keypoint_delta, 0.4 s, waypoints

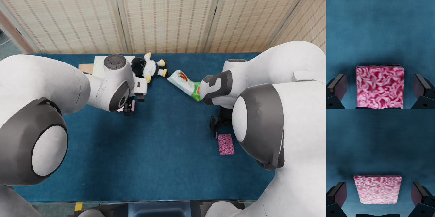R 267 856 230, 4 79 -61, 100 -1 5, 78. L -152 854 373, 0 100 -1, -3 -1 -100, 78. Camera 875, 0 92 38, 100 0 0

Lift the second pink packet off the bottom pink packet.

R486436512504499501495499500 L500497498500501496500500505
